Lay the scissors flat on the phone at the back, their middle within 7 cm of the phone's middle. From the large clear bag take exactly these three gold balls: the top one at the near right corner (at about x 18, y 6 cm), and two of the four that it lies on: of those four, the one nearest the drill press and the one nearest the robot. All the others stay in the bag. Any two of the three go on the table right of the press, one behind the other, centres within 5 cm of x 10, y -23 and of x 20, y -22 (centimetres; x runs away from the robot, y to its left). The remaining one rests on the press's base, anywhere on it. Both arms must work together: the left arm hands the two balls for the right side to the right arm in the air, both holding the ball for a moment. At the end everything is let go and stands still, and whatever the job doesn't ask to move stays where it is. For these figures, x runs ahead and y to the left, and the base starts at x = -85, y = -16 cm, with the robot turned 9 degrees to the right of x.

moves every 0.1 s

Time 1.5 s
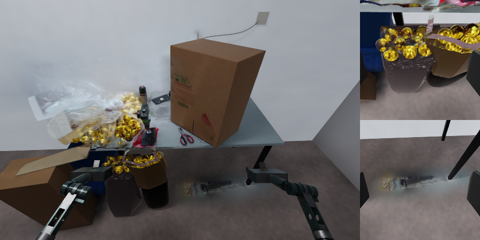C540 R613698375499569573600499501080e619650236 L404693370498567574600499504080e405650230 E500539

R497501493500499500500 L513497494499502502493
R494500486501498500500 L529493488498504504493
R490503477501497500500 L546489481497507507490
R488504471500496500500 L557487476497508508492
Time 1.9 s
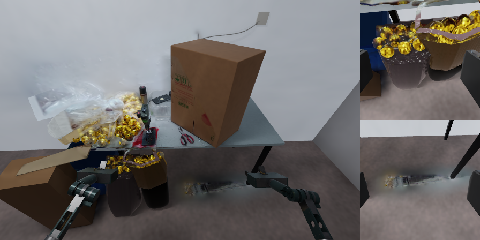C540 R610699368497569573600500504080e621649229 L417689365496570572600509497070e411651228 E500539

R485506465500495500500 L563486474497509508500
R484505462501494500500 L564485473496510508500e512501497
R483506459501494500500 L565485473496510509500e506501503
R484507459500494500500 L564484473496510509500
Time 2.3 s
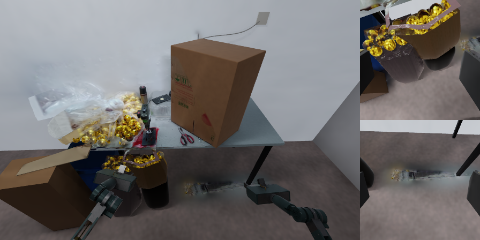C540 R604702353491568573599501512080e625646215 L442683354495574568596522483068e418651228 E500539

R484507461500494500500 L566484473496509508500
R485505464501495500500 L565484473496509509500e514500517
R486504468501495500500 L564485474496510509500e509500525
R487504472500496500500 L560483477497510509500
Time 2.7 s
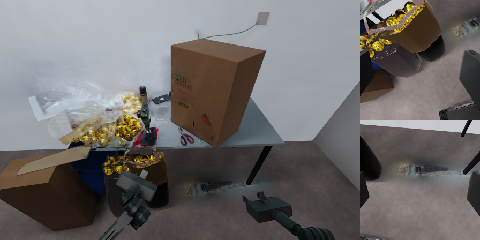C540 R598704338485568572598501519080e629641204 L468676343492577563589534470068e425651234 E500539

R491503478500497500500e502492483 L551486480497508507500
R493501483500497500500 L541489484498506505500e517496516
R494500487 L531492488498505503500e509497517
R495500489 L525493491499505503500
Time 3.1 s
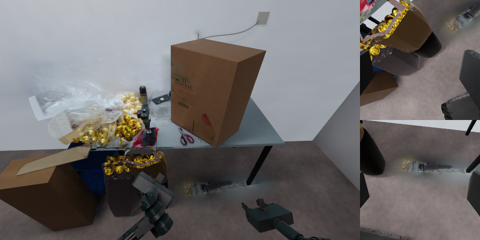C540 R596706332483568571597501522080e630639199 L483672338491579561584539462068e432649240 E500539

R497499494 L515497495
R499498498 L507500498
R499497500 L502500500
R500498500
L502500499
R500498500 L502500500
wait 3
B504502500
B509505501
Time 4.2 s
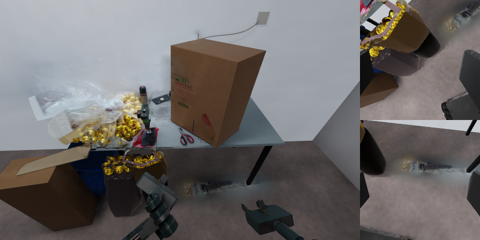C540 R595705331483568571597501523080e630638198 L485672337491579561583540460068e434649241 E500539

B513507501
B516509502
B517510502
B517510502
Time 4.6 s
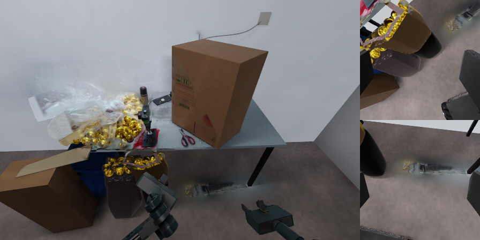C540 R587706333484568572598501521080e620638199 L478672341493579561582540459068e425649246 E500539

B517510502
B517510502
B516510502
B516510502
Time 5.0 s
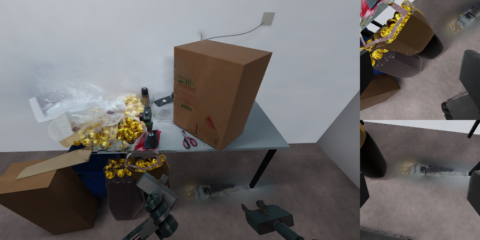C540 R585700330485568572598501520080e617633196 L476666339493579561582540458068e422643244 E500539

B516510502
B517509502
B517509502
B517509502
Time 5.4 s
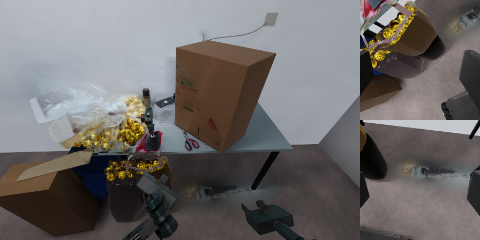C540 R587704331484568572598501521080e619636196 L477670339493579561582540459068e424647244 E500539

B517510502
B517510503
B517510503
B517510502
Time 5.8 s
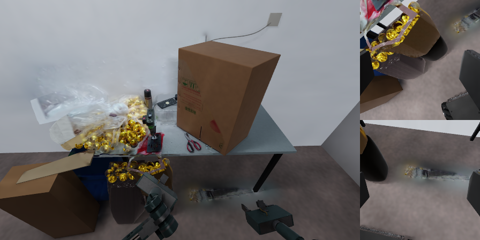C540 R582700332484568572598501521080e614633198 L472666341493579561582540459068e419643246 E500539

B517510502
B516510502
B516510502
B516510503
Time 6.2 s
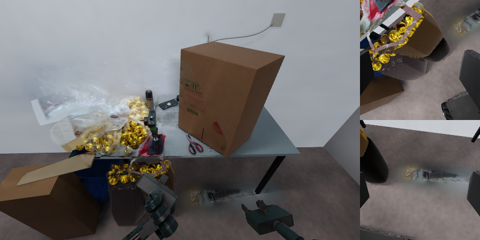C540 R587701331484568572598501521080e620633197 L477667339492579561582540459068e425644243 E500539

B517510503
B517510502
B517510502
B517510502
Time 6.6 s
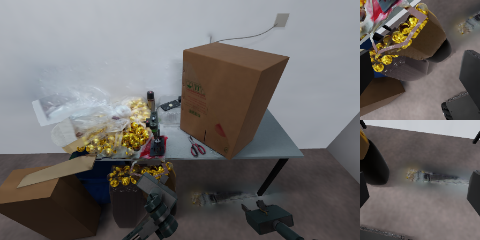C539 R582700332486568572598501519080e612633198 L472667343494579561581540457068e417644248 E500539

B517510503
B517510502
B517510502
B517510502
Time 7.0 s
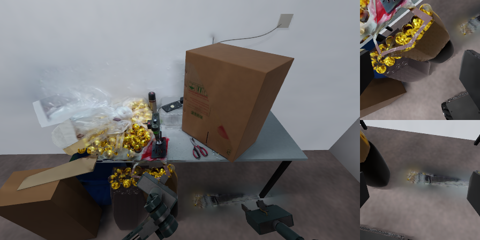C540 R583703336484568572598501521080e615636202 L473670345493579561582540459068e420647249 E500539

B517510502
B517510503
B516510503
B516510503
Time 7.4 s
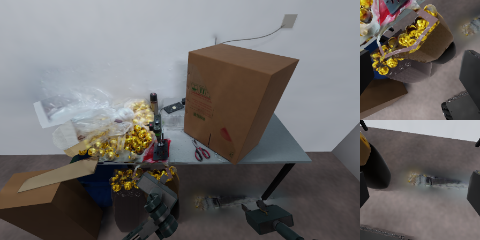C540 R582699334484568572598501521080e614631200 L472665343493579561582540459068e419642247 E500539

B516510502
B517509502
B517509502
B517510502
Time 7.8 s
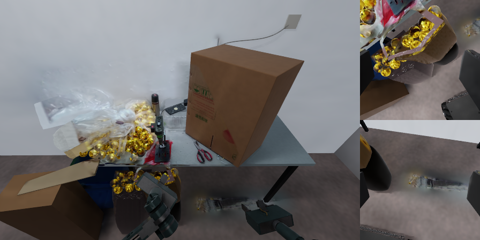C539 R586701331484568572598501521080e618634197 L477667340493579561582540458068e423644245 E500539

B517510502
B517510502
B517510503
B517510503
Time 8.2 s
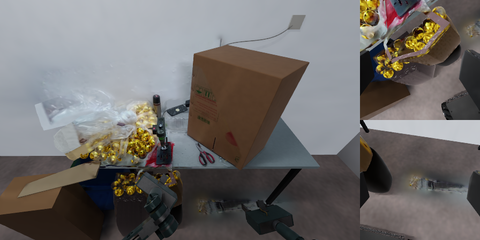C540 R587699330484568572598501521080e619632196 L478665338493579561582540458068e424642243 E500539

B517510502
B517510502
B517510502
B516510502
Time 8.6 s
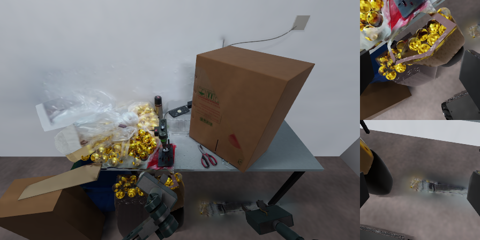C540 R586702332484568572598501521080e618635198 L476668340493579561582540459068e423645245 E500539

B516510502
B516510503
B517510503
B517510502
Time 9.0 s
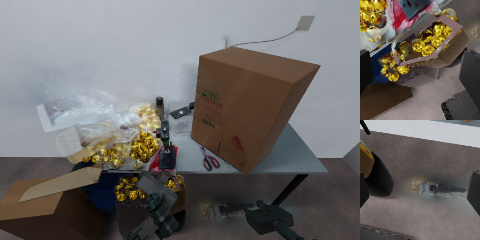C540 R584702332484568572598501521080e617634198 L474668340492579561582540459068e421645245 E500539

B517510502
B517510502
B517509502
B517509502
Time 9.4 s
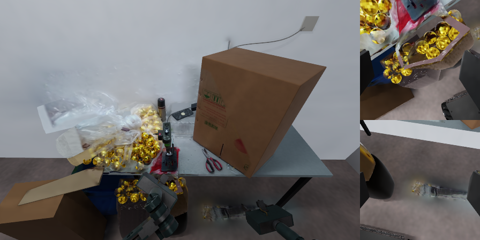C540 R583704330484568572598501521080e615636196 L474670339493579561582540458068e420647244 E500539

B517509503
B517510503
B517510502
B517510502
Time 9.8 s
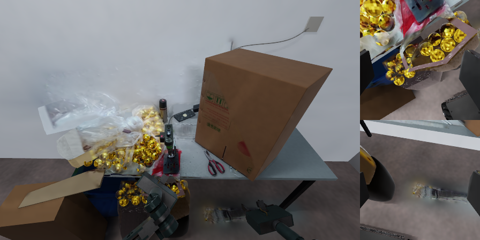C540 R585701332484568572598501522080e618633199 L476667340492579561582540459068e423644244 E500539

B517510502
B516510502
B516510502
B516510503
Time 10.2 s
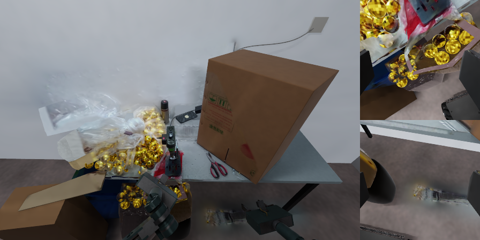C539 R584701333484568572598501521080e617634200 L475667341492579561582540459068e422645245 E500539

B517510502
B517510502
B517510502
B517510502
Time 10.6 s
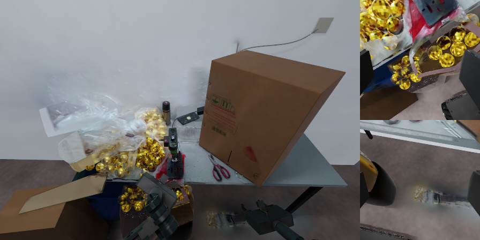C540 R587699332485568572598501520080e619631197 L478665341493579561582540458068e424642245 E500539

B517510503
B517510503
B517510502
B517510502
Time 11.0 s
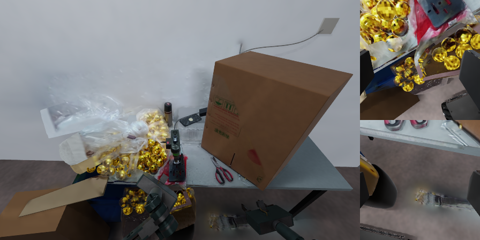C539 R584701332484568572598501521080e616634197 L474667340493579561582540459068e421644245 E500539

B517510502
B517510502
B517510502
B517509503
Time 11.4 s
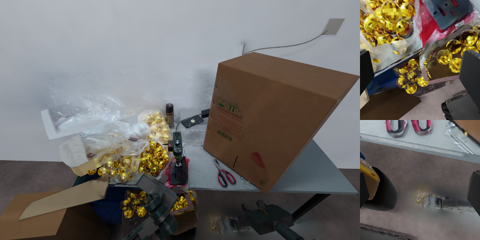C539 R583703327485568572598501519080e613635193 L473669337493579561581540458068e419646242 E500539

B516509503
B516509502
B516510502
B517510502
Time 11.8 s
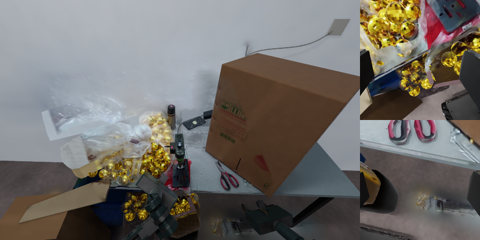C539 R586701332485568572598501520080e618633198 L477667342493579561582540458068e423644247 E500539

B517510502
B517510503
B517510503
B517510502
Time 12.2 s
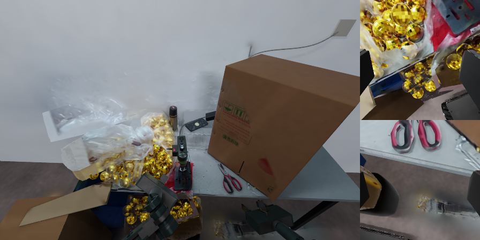C539 R582704331485568572598501519080e612637197 L472670341494579561581540457068e418647247 E500539

B517510502
B517510502
B517510502
B517510502
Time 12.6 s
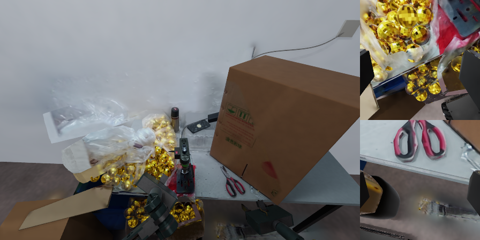C540 R585701331484568572598501521080e617633197 L475667340493579561582540458068e422644245 E500539

B517510502
B517510503
B517510503
B517510502
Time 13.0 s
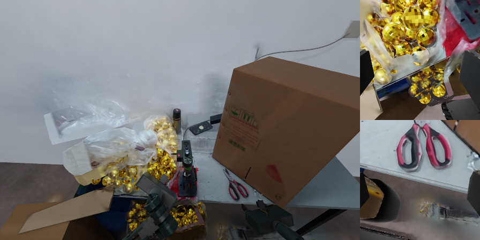C540 R586701333485568572598501521080e618634199 L477667342493579561582540458068e423644247 E500539

B516510502
B516510502
B516509502
B517509503
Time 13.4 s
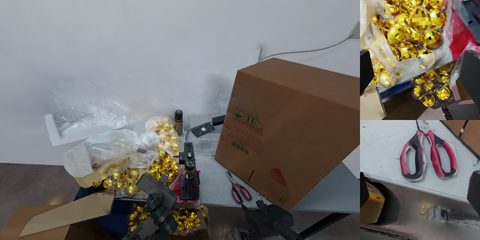C540 R586703332485568572598501520080e617636197 L477669341493579561581540458068e422647247 E500539

B517509503
B517510502
B517510502
B517510502
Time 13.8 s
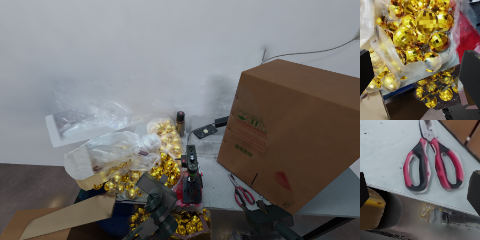C540 R586701330485568572598501520080e617634196 L477667340493579561582540458068e423645245 E500539

B517510502
B517510502
B517510503
B517510503
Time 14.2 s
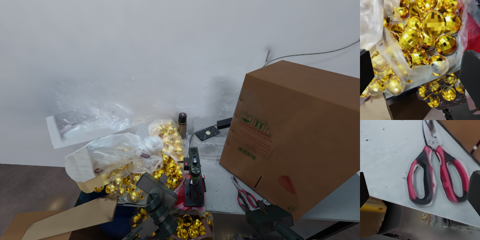C539 R584701335483568572598501522080e618634201 L474667342492579561582540460068e422644245 E500539

B518510502
B513508501
B509505501
B505503501
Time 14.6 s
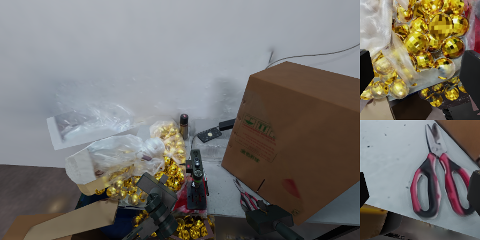C540 R587701331485568572598501520080e619634196 L478668339493579561582540458068e424645244 E500539

hold
hold
hold
hold
R498503503496499499493 L505512506499501501500
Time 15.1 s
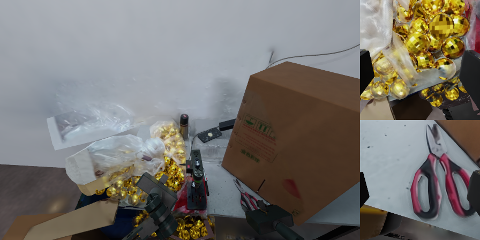C540 R587701330485568572598501520080e619634196 L478668339493579561582540458068e424645244 E500539

R497506505491499498493 L509524513498502502500
R496509510487500497487 L513538521498504504500
R495512513485500497487 L517546527497505504500e501494531
R494514513490500498487 L515542524497504504500e501493533
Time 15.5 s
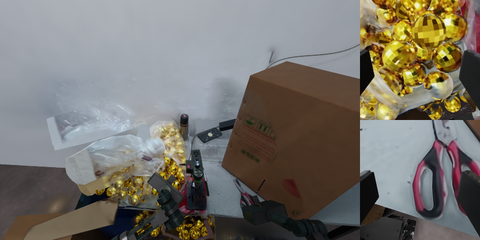C540 R586706334487581557598500522061e613640208 L485685349493581558577542451068e425643253 E500539

R495518510494500499487 L512533522499503504500
R496517504497500500487 L509524515499502503500
R498511504500500500487 L506515510499502502500
R499506501500500500487 L503507505e498497512
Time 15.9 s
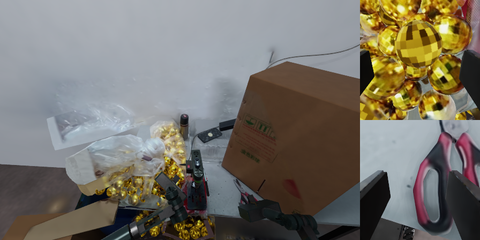C540 R584713335488584553598500522042e610642213 L489694354492582557573544448068e427641260 E500539

R499501500500500500487 L500502502e496499508
R500500500500500500487
R500500500500500500487
R500500500500500500491
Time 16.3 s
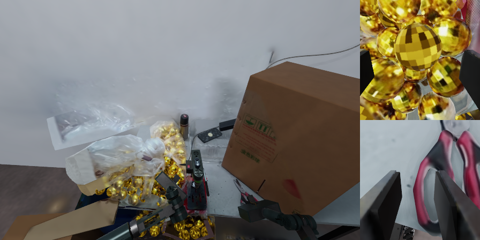C540 R584713335488584553598500522024e610642213 L489694354492582557573544448068e426640262 E500539

hold
hold
hold
R500504499 L499508505
R499508498499500499500 L498517509
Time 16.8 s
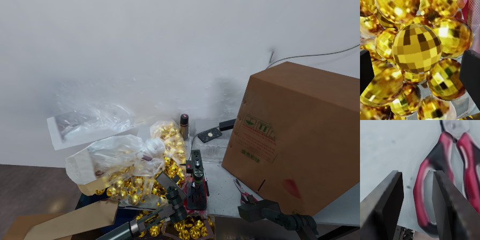C540 R584714335488584553598500522022e610642213 L489696356492582557573544448068e426640262 E500539

R499509498 L497517510
R499507500 L498515510
R500507500 L499512509e497496512
R500506500 L498510507e496496512
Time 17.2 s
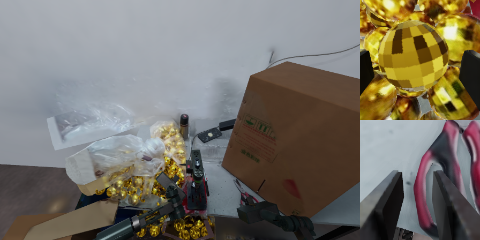C540 R584717335489584553598500522022e609642213 L488702359492582557573543448068e426639266 E500539

R500503500 L499504505
hold
hold
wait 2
R500501501
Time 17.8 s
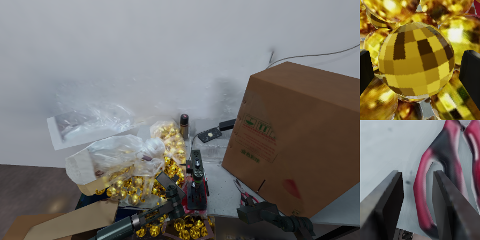C540 R584717335489584553598500522022e609642213 L488703360492582557573544448068e425638267 E500539

R500503501
R500504500
R500505500
R500505500
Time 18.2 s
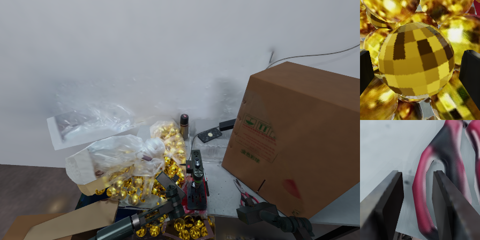C540 R584719335489584553598499522022e609643213 L488703360492582557573544448068e425638267 E500539

R500504500
R500504500
R500504500
R500503500
